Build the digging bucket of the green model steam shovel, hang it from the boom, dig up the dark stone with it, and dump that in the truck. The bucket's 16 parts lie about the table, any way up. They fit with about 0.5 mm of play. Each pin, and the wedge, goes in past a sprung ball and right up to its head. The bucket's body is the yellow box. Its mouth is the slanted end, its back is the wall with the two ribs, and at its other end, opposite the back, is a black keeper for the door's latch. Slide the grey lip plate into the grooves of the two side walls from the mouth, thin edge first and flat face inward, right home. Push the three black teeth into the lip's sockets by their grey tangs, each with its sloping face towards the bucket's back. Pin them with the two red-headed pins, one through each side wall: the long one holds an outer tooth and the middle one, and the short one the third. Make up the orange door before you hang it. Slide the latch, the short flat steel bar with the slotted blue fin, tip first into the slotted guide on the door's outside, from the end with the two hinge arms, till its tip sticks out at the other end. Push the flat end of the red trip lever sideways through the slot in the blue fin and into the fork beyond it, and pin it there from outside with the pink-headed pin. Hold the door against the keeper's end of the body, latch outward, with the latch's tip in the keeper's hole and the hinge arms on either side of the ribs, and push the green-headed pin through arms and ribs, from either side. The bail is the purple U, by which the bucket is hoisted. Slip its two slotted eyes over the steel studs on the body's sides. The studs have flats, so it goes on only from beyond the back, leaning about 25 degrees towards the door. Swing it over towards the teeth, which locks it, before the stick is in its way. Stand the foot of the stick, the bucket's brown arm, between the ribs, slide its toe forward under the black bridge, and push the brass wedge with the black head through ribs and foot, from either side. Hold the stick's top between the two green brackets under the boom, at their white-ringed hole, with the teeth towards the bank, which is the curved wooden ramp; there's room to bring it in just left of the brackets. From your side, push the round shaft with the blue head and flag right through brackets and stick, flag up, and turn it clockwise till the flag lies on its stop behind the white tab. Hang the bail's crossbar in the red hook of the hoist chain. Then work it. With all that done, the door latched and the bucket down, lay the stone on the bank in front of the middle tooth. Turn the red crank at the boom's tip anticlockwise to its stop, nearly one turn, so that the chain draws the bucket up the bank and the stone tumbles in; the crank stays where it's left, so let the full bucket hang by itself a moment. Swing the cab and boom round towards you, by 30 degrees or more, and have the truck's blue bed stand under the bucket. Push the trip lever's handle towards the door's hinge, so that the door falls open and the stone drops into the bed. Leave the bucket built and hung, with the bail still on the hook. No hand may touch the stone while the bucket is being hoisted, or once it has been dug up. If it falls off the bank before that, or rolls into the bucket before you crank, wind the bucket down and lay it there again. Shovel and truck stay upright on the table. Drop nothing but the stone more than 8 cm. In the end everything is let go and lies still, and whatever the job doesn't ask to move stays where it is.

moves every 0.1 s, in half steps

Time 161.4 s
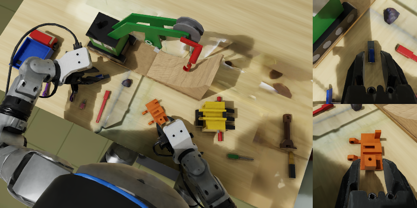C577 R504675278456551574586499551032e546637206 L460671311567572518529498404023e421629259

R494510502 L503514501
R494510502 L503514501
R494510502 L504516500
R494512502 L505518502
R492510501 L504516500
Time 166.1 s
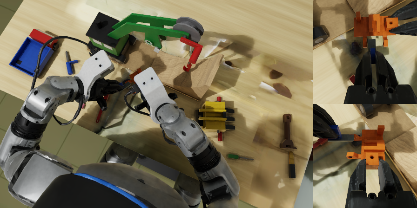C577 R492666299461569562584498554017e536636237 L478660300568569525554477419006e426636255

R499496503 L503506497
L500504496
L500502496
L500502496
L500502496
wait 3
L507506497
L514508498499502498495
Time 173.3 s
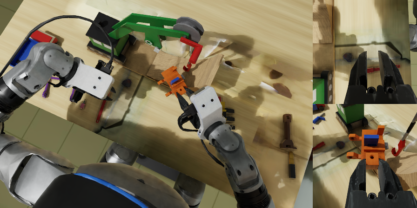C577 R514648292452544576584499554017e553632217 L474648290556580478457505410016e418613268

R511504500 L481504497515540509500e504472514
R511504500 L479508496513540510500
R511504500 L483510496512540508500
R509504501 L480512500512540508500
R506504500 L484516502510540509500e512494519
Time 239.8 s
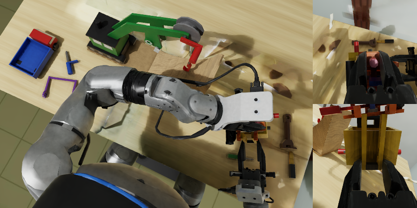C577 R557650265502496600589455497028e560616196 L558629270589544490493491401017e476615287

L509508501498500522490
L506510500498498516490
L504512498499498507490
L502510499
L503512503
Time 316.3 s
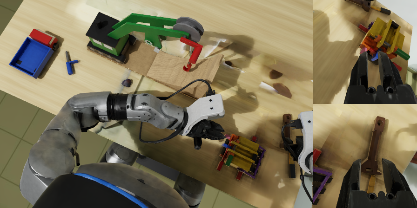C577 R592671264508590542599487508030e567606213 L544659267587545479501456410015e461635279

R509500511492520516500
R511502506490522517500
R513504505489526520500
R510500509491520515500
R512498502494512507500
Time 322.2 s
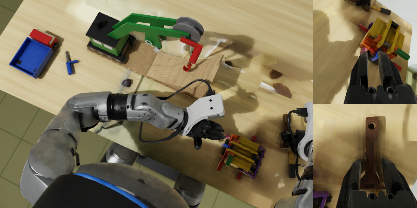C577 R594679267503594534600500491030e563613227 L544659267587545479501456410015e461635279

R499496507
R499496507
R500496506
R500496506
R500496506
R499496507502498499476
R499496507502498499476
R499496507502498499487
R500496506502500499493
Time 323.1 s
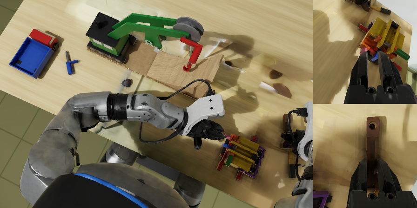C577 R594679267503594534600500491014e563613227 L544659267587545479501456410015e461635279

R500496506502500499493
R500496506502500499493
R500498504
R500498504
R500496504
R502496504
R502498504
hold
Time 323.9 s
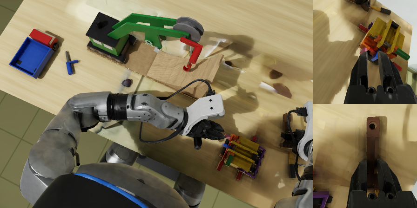C577 R593679268503594534600500491014e563613227 L544659267587545479501456410015e461635279

R500498504
R500498504
R498496505
R500498504
R500498504
R502498504
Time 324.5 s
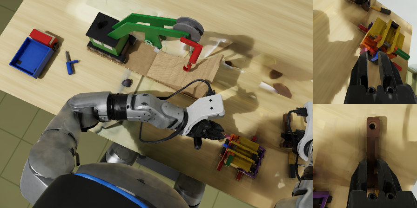C577 R593679267503594534600500491014e563613227 L544659267587545479501456410015e461635279

R498498505
R499498507
R499498507
R500498504
R499496507
R499496507
R500498504
R500496504
R500496504
R502498504
R502498504
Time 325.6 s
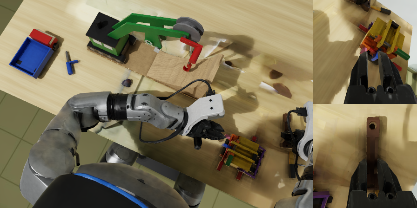C577 R593679268503594534600500491014e563613227 L544659267587545479501456410015e461635279

R502498504
R500496504
R500496504
R498468505 L476498495489492494517
R497438503502498499490 L450494490479482487517
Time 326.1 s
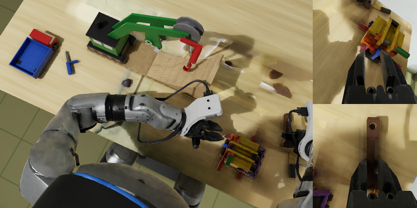C577 R594676267504594533600499491014e564611226 L542660267588544480503453412026e459636278

R494444507 L458488492481484486510
R478442514507496501490 L468478496484486483500
R468434516512496502490 L468482501482486484500
R469418513513496501490 L457488501480482484500
R457422516514494503490 L462484512480482484500
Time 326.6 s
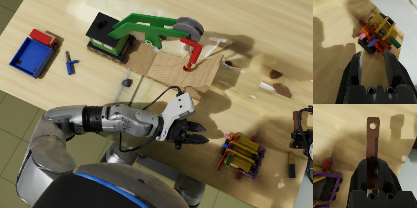C577 R591662267505593537600498493014e567603217 L532659266594532487509441420031e446639272

R452420516517492504490 L464482524480482482500
R452422514517492504490 L467486531480484482500
R440432517520490502490 L468486537478482483500
R425444518525488503490 L466490543479482485500
R421450518529486501490 L465494547478482488500
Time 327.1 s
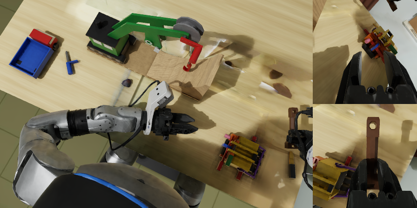C577 R581650267502589546600499498014e567595208 L525656274598520496511429431031e438638268

R414458527533484501490 L478496531485488491500
R410468529538484502490 L490500513491494495500
R409476527538484502490 L496502500
R409474527539484501490 L497504497
R408474528539484501490 L497504497
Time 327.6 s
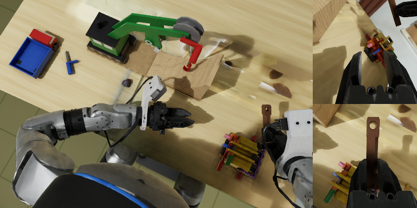C577 R563648269496577564600499508014e564591200 L523655277599517499511426434031e436638267

R410476524538486502490 L497504497
R412482522535486501490e498524484 L497504497
R414486517536484498490e499542483 L497506497
R416488516534484499490 L497506497
R426502516533486495490 L497504497
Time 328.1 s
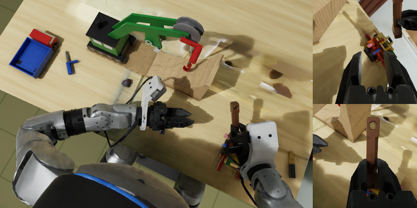C577 R545647272488561579598497517014e563597196 L523655277599516498511426434031e436638267

R431526511529488497490 L497504497
R439542504523490497490 L497504497
R460530502514492496490 L497504497
R474528500509494496490 L497504497
R478530498508496499490 L498504496
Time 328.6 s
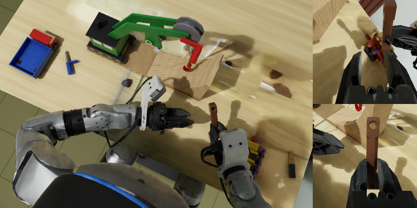C577 R535655273484551585597493522014e561612195 L523656277599517499512425434031e436638267

R477530501509496501490
R480526500506496500490
R482518499504496500490
R482514499
R482512499505496502490
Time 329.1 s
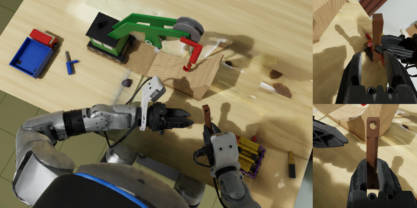C577 R533660273484548586597491523015e558618195 L523656276599517499512425435031e436638267

R482512499505498502490
R483512501505498502490
R483510501
R487504499
R488498498
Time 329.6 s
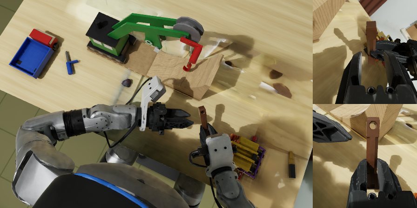C577 R531663273483547587597490524015e557620195 L523656276599517498512425435031e436638267

R491496499
R491496499
R491496499
R491494499
R491494499
R489494500
R489494500
R489494500
R489494500
R489494500
R493496499
R495498498
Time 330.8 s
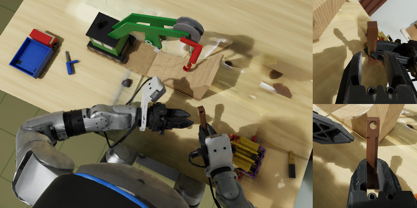C577 R531663273483546587597491524015e557620195 L523656276599517498512425435031e436638267

hold
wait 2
L514502498
L527504497499500498500
L523506499
L520510502
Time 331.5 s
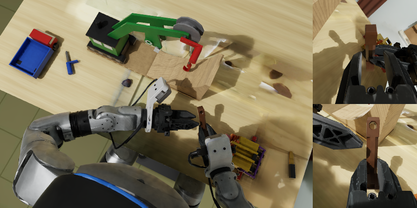C577 R530662273482546587597491524015e557620195 L527656275599515498511424436031e439640267

L519508503
L522506502
L512506504
L512504502
L514504503
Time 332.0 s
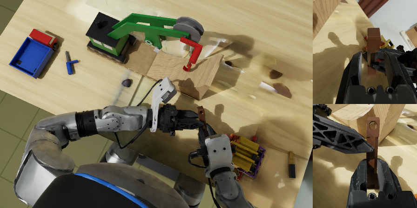C577 R530662273482546587597491524015e557620195 L530657276599515499511424436031e442641267

L518504501
L518506501
L512506502
L505504502
hold
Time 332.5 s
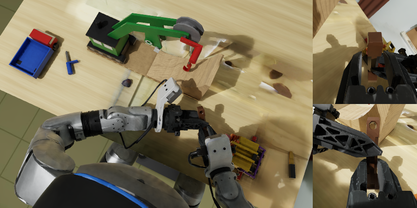C577 R530662273482546587597491524015e557620195 L533657276599516499511424436031e445642267

hold
hold
L503500501502500499476
L502500499502500499476
L500500500500500500487
L501502502501500502493
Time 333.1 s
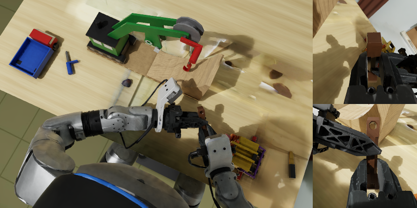C577 R530662273483546587597491524015e557620195 L533657276599515498511424436015e445642267

L501500502500500500493
L501500502500500500493
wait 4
R502494488501498502514
R504490479501498502511
R505486476502500499508
R505488487
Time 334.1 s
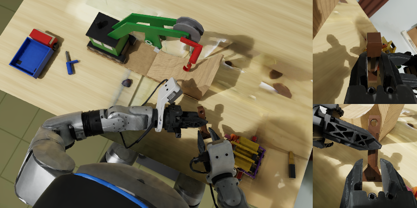C577 R530661270481546587596492525024e557618192 L533658276599516498511424436015e445642267

R504490490
R508492488
R509492485
R509492485
R507492486
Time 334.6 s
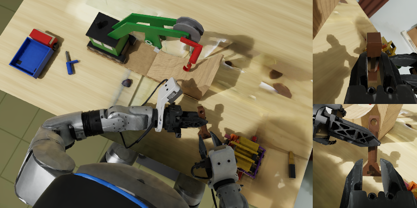C577 R531659267481545587596492525024e557615190 L533658276599516499511424436015e445642267

R507494486
R506496493
R506498498
R504500500
R504500498
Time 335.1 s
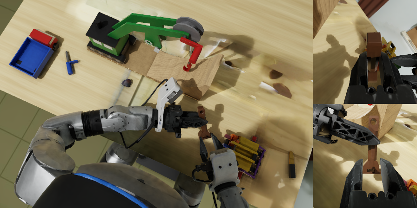C577 R531658266481545587596492525024e557613190 L533658276599516498511424436015e445642267

R506502498
R506502498
R506504500
R506504498
R506504498
R506504498
R506504498
R506504498
R506504498
R504504498
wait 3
R528490490494504500505
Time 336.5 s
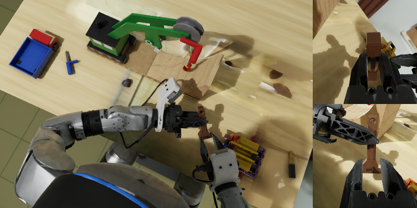C577 R532658265482546587596491525025e558611189 L533658276599516498511424436015e445642267

R552478480490508502505
R566466477489512505500
R568468480492514508500
R574476480492514508500
R578486480493514505500
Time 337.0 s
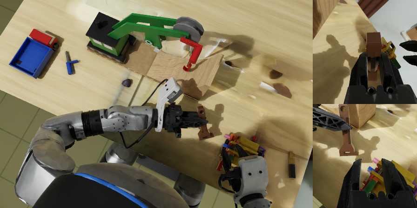C577 R546655258488555583598494518029e560595190 L533658276599516498511424436015e445642267

R583490480493514503500
R585492480493516503500
R586494477490516502500
R587494474490516502500
R589496474490516502500
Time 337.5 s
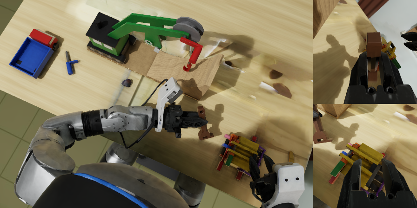C577 R562654253493562578599498510029e561587194 L533658276599516498511424436015e445642267

R589496474490516502500
R592500470489518500500
R593504468487518499500
R592508466485518500500
R585524469487516501500
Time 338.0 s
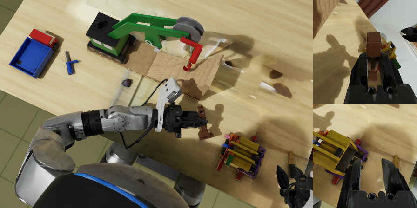C577 R578655246499568573600500500029e561587194 L533658276599516498511424436015e445642267

R577538472489514500500
R569548473488512498500
R551534477488508496500
R538534477488506498500
R531532481493506499500
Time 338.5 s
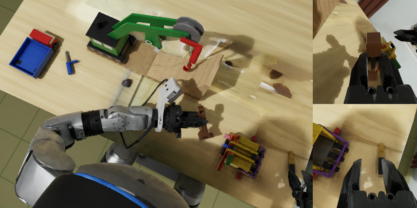C577 R588664243503572570600502495029e561598191 L533658276599516498511424436015e445642267

R529532486495506498500
R528526484494504496500
R525520487495504498500
R521516489
R520514492
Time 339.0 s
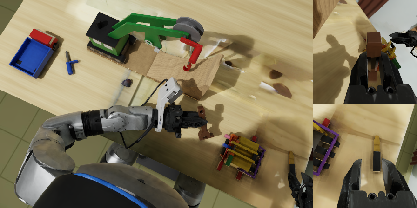C577 R591669242504573568600502493029e561604192 L533658276599516498511424436015e445642267

R518512492
R520510492497504497500
R518508492
R516504496
R512500497
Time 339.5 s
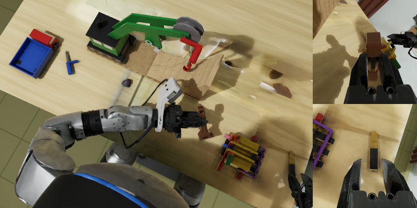C577 R592672241504574567600501492029e561607193 L533658276599516498511424436015e445642267

R512496497
R510496498
R510494498
R511494500
R511494500
R510494498
R510496498
R510494498
R510496498
R510494498
R510494498
R510494498
R510494498
R512494497
R512494497
R510496498
R509496501
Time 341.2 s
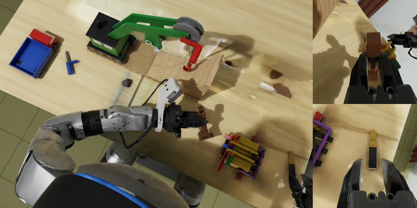C577 R593672240505575566600501492029e561608193 L533658276599516498511424436015e445642267

R509496501
R506496500
R506496500
R504496500
R506496500
R506496500
R508508503508504494500
R509518507515504489500
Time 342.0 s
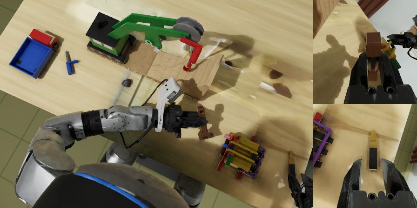C577 R592674241505573568600501492029e561609193 L533658276599516498511424436015e445642267

R511516506513504490500
R516512502507504491500
R514510503502502495500
R508514503
R508508499
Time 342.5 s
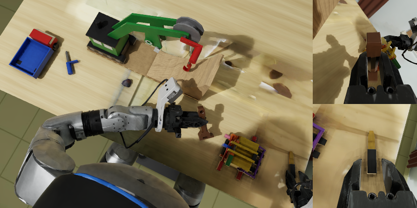C577 R594677242509569571599498490029e560615195 L533658276599516498511424436015e445642267

R506508500
R507510501
R505514502
R506512500
R506506498
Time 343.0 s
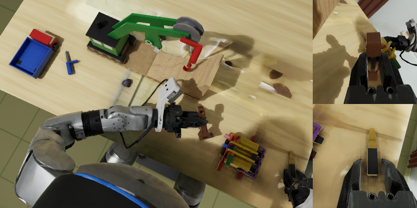C577 R594680243509569572599497490029e559617196 L533658276599516498511424436015e445642267

R506502498
R503500497
R503502497
hold
R503500497
R503500497
hold
R505502496
R505502496
R503502497
R503500497
R503500497
R503502497
R505502496
R503502497
R503500497
hold
R503502497
R505502496
R503502497
R503502497
hold
R503500497
R503500497
R501502497500502500477
R503502497499502498477
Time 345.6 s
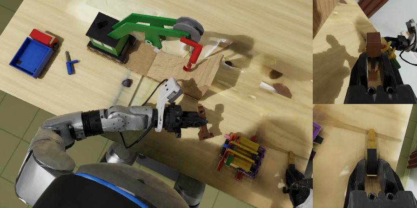C577 R594680243509569572599497490016e559618197 L533658276599516498511424436015e445642267

R505502496499502498487
R505502496499502498493
R504502494500502500493
R501500497500502500493
R503500497
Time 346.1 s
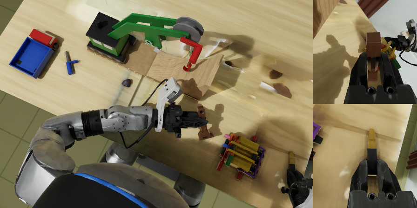C577 R594680243510569572599496491013e559618197 L533658276599516498511424436015e445642267

R503502497
R505502496
R505502496
hold
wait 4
R497476497 L513474479510512502490
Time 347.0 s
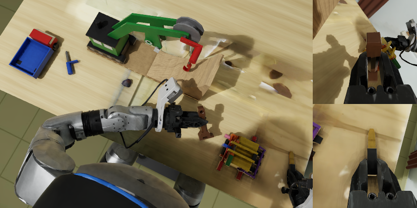C577 R594680243510569571599496490013e559616196 L533657276599516498511425435015e446641268

R493450494500504500490 L529446460519524505490
R465438493505508502490 L535432444525532507490
R444440502512514502490 L530440442523532508490
R440452506513514501490 L523454451516526506490
R439450510517516499490 L523458456516524506490
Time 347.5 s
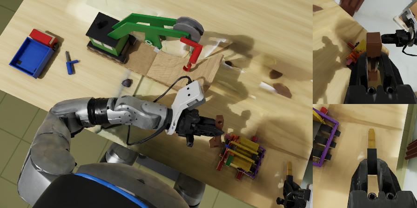C577 R586671236516571568598496481013e559601187 L540644267596521482499438422015e452637276

R437450505517518499490 L525458457516526508490
R440454501515516500490 L525460461516524506490
R439452504515516500490 L525476468516524506490
R436454498515516500490 L530488472516524508490
R440458497513514501490 L529496481516522508490
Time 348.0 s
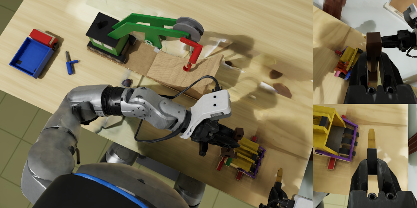C577 R574664233526568569595496468013e558590187 L547636260590528467485450415015e463631282

R436458497515516500490 L531508487516522508490
R431458490513518501490 L534516492518522508490
R430462488510514502490 L534518494518520506490
R426476494510512502490 L537526500520520507490
R424492499508512503490e464522446 L538528502520520507490
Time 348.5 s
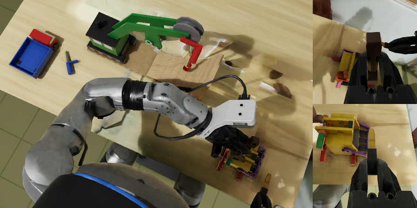C577 R561657231535563570590497457013e556588186 L554638257582536455470460413015e473624284

R426502499506510504490e456530436 L536528504520520507490
R441512505 L529524507516514506490
R455516512 L524518510512510504490
R463522509 L520512507510508502490
R467520505 L518508508507506501490
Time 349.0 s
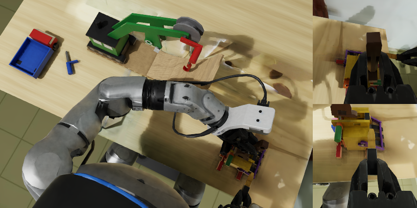C577 R553661232538561570589498454013e549596176 L559643256575544450461467414015e481619283

R471516503 L516506506506504500490
R476514504 L514504507506504500490
R476512504 L514502507506504500490
R477512503 L514500507504504500490
R477510503 L514500507504502500490
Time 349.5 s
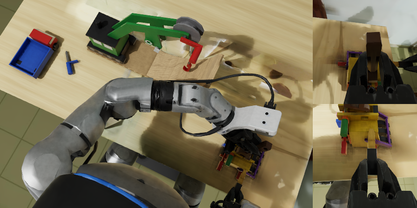C577 R550664234538562569589498454013e547600174 L561644256572546448457470415015e485618281

R481506501 L511500506
R485502500 L508498508
R487498501 L505496507
R490496502 L505494507
R490496502 L505494507
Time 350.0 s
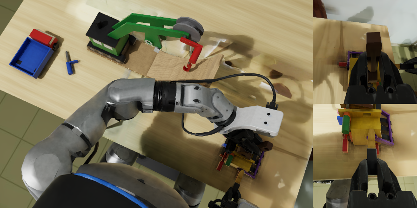C577 R549665234537562569589497454013e546602174 L562645256572547448457471415015e486617281

R490496502 L505494507
R490496502 L505494507
R489496500 L505494507
R489496500 L504496505
R490496502 L503496503
R490496502 L503496501
R492496501
R492496501
R492496501
R492496501
R492496501
R492496501
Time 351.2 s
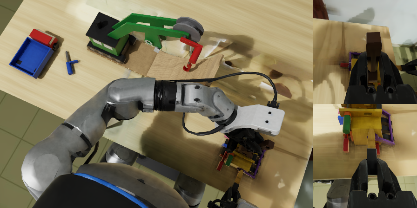C577 R548665234537562569589498454013e546602174 L562644257572547449457471414015e486617281

R492496501
R494496502
R496498502
hold
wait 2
L500500500497498499490
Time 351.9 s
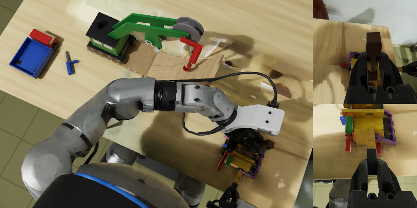C577 R548665234536562569589499454013e546602174 L562644257572547449458472414015e486617281

L500500500495496498490
L500504500496496500490
L498508496
L499512498
L499516498
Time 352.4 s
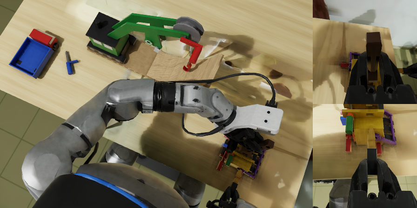C577 R547665234536562570589499454013e546602174 L562645257574545450459470414015e485618281

L497514499
L497510499
L497506499
L497506499
L497506499
L497506499
L497506499
L497504497
L497504497
L497504497
L497504499
L497504499
L497504499
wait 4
